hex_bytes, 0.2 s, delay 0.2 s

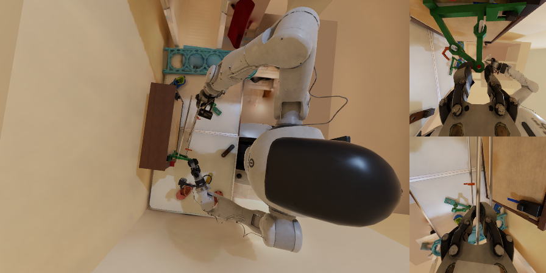R -27 890 211, -37 88 -29, -92 -29 28, 7. L -76 946 -106, -38 3 92, -8 -100 0, 25. Camera 1189, 0 100 4, 100 0 0

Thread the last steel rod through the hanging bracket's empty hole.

8FF8518688567E2782FFF800800800800800800E6D
